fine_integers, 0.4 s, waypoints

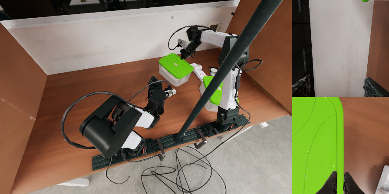R 526 -245 134, 45 7 -89, 33 -94 9, 8. L 271 72 200, 98 -19 -2, -2 0 -100, 56. Camera -168 234 667, 59 -16 -79, -26 -96 0
52646,-24528,13386,29938,5509,7263,785,27073,7241,20038,-11268,13587,-13404,5566

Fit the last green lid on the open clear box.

53354,-24587,11156,30763,5438,6547,0,27073,7240,20040,-11261,13600,-13399,5574
